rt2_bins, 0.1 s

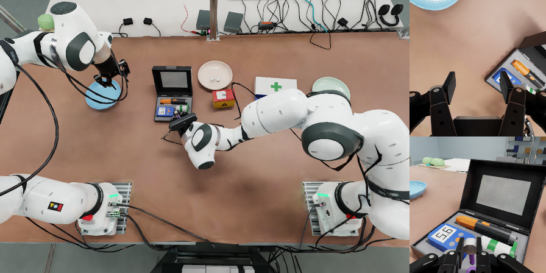R 409 196 80, 83 43 -35, 46 -89 0, 20. L 489 426 231, 0 0 -100, 61 -79 0, 61. Camera -11 32 940, 33 2 -95, -1 -100 -3

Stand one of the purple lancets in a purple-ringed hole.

0 127 127 125 132 128 128 255 128 128 128 128 128 128 81
